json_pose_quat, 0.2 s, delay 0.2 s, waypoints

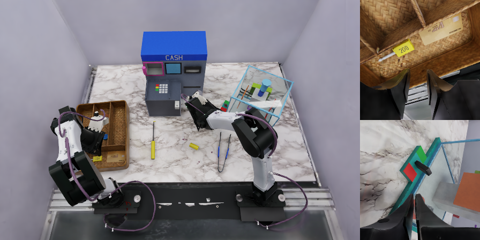R 411 -160 62, 76 -43 -49, 19 -57 80, 3. L 185 395 103, 16 -17 -97, -33 -94 11, 23. Camera -160 21 979, 49 1 -87, 0 -100 -1
{"right": {"position": [0.411, -0.160, 0.062], "rotation": [0.377, 0.819, 0.271, 0.337], "gripper": 0.003}, "left": {"position": [0.185, 0.395, 0.103], "rotation": [0.072, 0.979, -0.164, 0.095], "gripper": 0.023}}

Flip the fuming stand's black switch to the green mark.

{"right": {"position": [0.429, -0.175, 0.045], "rotation": [0.417, 0.778, 0.368, 0.291]}, "left": {"position": [0.184, 0.399, 0.103], "rotation": [0.056, 0.953, -0.291, 0.068], "gripper": 0.028}}
